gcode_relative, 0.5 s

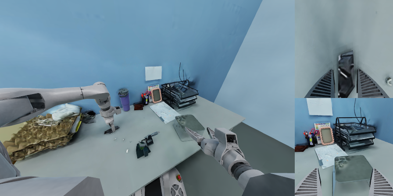R 212 -272 189, 93 -3 -36, -3 -100 1, 119. L 363 327 24, 10 7 -99, -78 -62 -13, 53. Base. Camera -120 26 603, 86 0 -50, -1 -100 -1

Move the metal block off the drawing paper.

T2 G91 G1 X-38.5 Y8.5 Z35.6 A-1.4 B2.5 C4.5 S45.7
